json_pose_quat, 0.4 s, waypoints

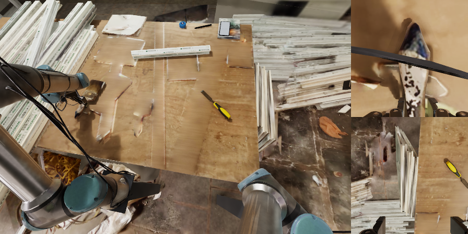R 371 -403 517, 47 0 -88, 0 100 0, 87. L 470 780 31, -1 0 -100, 14 99 0, 34. Camera 73 8 859, 41 14 -90, 16 -98 -8
{"right": {"position": [0.371, -0.403, 0.517], "rotation": [0.242, -0.002, 0.970, 0.000], "gripper": 0.087}, "left": {"position": [0.470, 0.780, 0.031], "rotation": [0.003, -0.068, -0.998, -0.001], "gripper": 0.034}}

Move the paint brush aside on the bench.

{"left": {"position": [0.470, 0.779, 0.025], "gripper": 0.000}}
